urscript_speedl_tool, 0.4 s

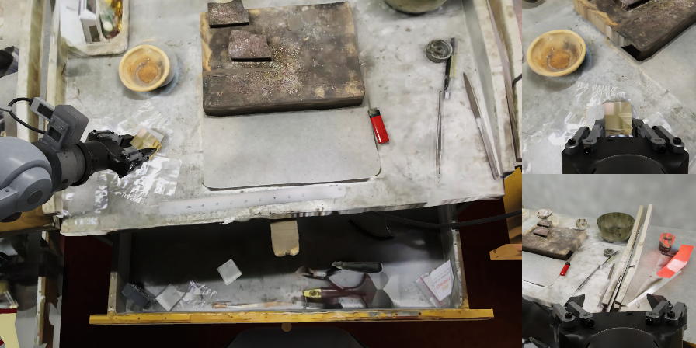R 446 611 162, -31 58 75, 93 0 38, 90. L -262 834 339, 35 82 45, 80 0 -60, 34. Camera 851, -6 95 32, 100 6 0

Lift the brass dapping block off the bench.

speedl(in_tool([0.000, 0.000, 0.000, 0.00, 0.00, 0.00]), a=5) # right
rq_move(0) # right
speedl(in_tool([-0.003, 0.000, 0.001, 0.00, -0.01, 0.00]), a=5) # left
rq_move(255) # left
